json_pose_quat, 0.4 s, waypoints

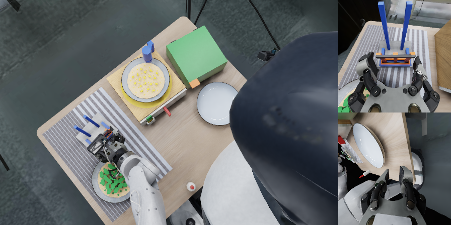R 178 -334 67, 20 52 -83, -32 -77 -56, 27. L 433 252 61, 87 17 -46, 19 -98 0, 96. Camera 176 135 1134, 15 -13 -98, -65 -76 0
{"right": {"position": [0.178, -0.334, 0.067], "rotation": [0.288, -0.938, 0.186, -0.051], "gripper": 0.027}, "left": {"position": [0.433, 0.252, 0.061], "rotation": [0.050, -0.851, -0.079, -0.516], "gripper": 0.096}}

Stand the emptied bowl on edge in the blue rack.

{"right": {"position": [0.205, -0.290, 0.060], "rotation": [0.299, -0.936, 0.178, -0.056], "gripper": 0.026}, "left": {"position": [0.416, 0.250, 0.078], "rotation": [0.052, -0.851, -0.073, -0.518], "gripper": 0.100}}
